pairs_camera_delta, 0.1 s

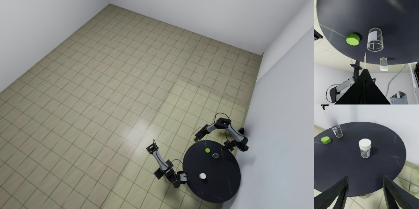R 279 682 1368, 89 18 42, 5 88 -47, 60. L 659 451 1473, -56 58 59, 47 81 -35, 0. Camera 2056, 0 -47 -88

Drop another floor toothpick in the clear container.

R: position x=+0 y=+0 z=+0 grip=+1 | L: position x=-20 y=+20 z=-20 rotation rx=-4.9 ry=-3.4 rz=+2.3
